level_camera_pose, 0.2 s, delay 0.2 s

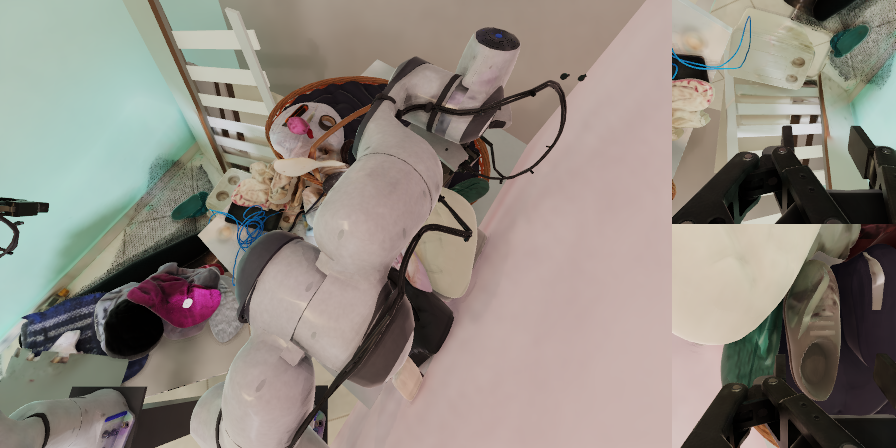R 269 646 491, 6 100 5, -64 0 77, 66. L -642 569 323, 7 88 47, -99 0 15, 45. Camera 975, 0 90 44, 100 0 0
R567661373506600505436500577066 L340642331507588547401500515045

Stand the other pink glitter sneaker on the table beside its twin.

R568663374505600504436500577066 L340642331507588547401500515044
